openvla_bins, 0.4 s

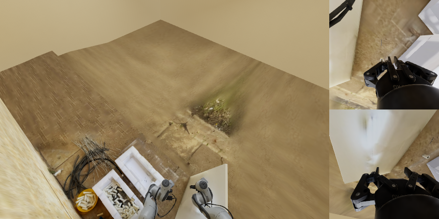R 330 808 1672, 0 49 87, -100 0 0, 88. L 13 871 1701, 0 63 77, -99 -8 7, 17. Camera 2026, 0 -63 -78

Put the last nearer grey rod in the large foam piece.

128 128 128 128 128 128 254 154 183 169 127 130 129 51
